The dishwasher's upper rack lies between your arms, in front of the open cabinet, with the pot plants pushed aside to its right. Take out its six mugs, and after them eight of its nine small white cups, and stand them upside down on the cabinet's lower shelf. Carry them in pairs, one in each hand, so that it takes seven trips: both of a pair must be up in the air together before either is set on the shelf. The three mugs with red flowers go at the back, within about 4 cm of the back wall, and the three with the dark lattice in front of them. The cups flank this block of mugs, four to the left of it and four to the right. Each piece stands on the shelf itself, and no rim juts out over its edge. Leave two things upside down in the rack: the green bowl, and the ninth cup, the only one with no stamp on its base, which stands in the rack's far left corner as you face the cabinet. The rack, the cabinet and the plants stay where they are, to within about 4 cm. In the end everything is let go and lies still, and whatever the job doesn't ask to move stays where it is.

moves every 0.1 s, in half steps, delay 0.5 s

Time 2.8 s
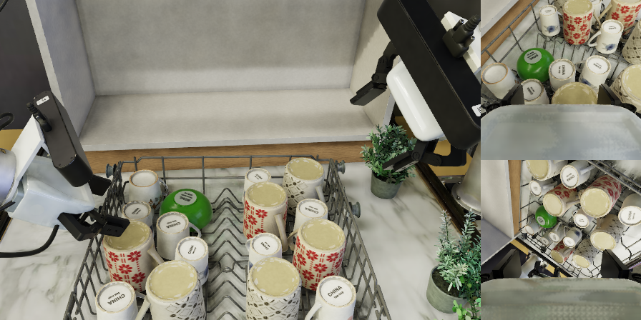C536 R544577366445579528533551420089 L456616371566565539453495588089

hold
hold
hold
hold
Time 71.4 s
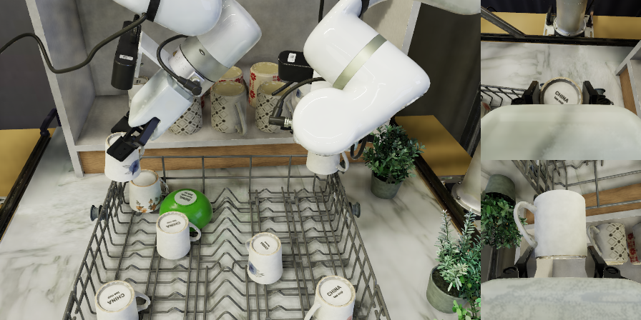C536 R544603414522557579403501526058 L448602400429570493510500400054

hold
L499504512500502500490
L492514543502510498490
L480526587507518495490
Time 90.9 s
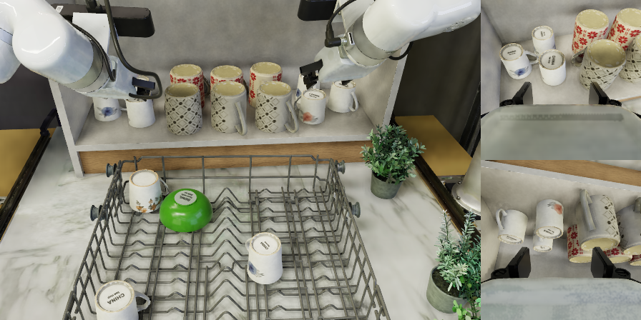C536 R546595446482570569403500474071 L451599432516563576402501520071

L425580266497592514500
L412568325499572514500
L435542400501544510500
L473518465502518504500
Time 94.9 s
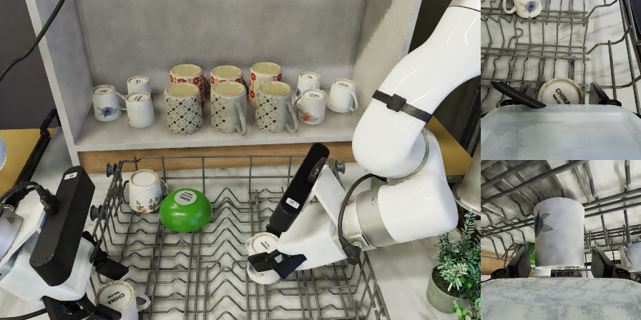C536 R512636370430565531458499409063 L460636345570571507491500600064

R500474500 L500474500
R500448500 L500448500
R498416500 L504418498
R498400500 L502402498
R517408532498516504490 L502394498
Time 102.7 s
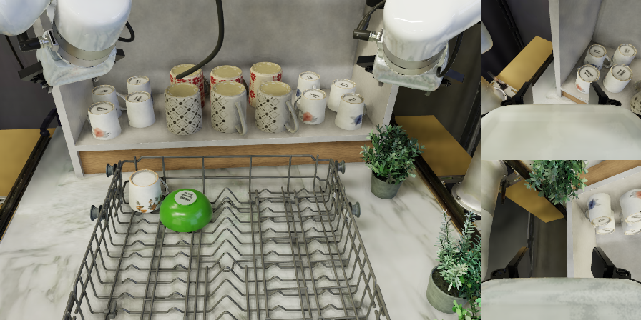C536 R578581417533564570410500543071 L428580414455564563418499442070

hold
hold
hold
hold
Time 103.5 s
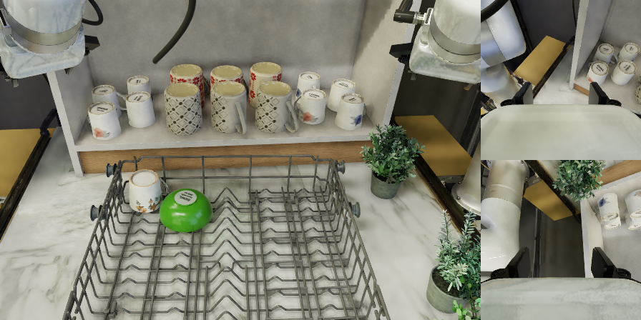C536 R583572404532564570409500542071 L425570400456564563418500443070

hold
hold
hold
hold
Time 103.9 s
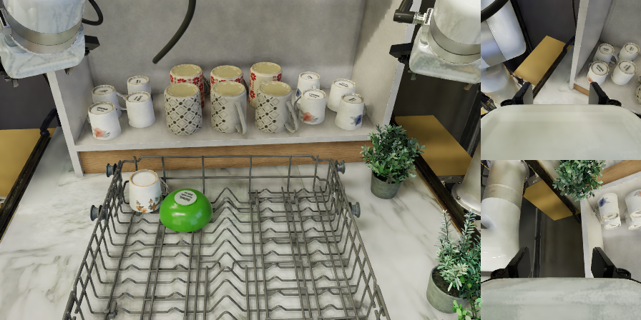C536 R583572404532564570409500542071 L425570400456564563418500443070

done
